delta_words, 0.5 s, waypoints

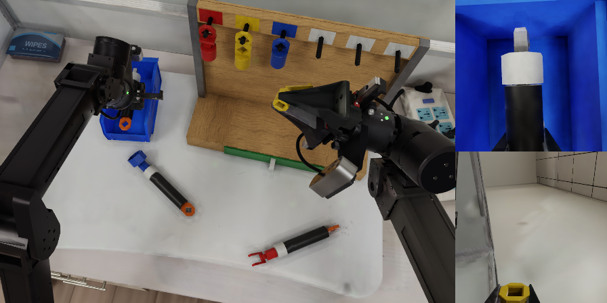R 70 421 257, -95 -29 14, 30 -95 1, 19. L -216 760 469, 2 90 44, 100 0 -6, 24. Camera 817, 0 91 41, 100 0 0

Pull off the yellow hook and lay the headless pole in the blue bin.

R right 0 close 19 L right 1 down 9 away 4 tipaway 0 open 15
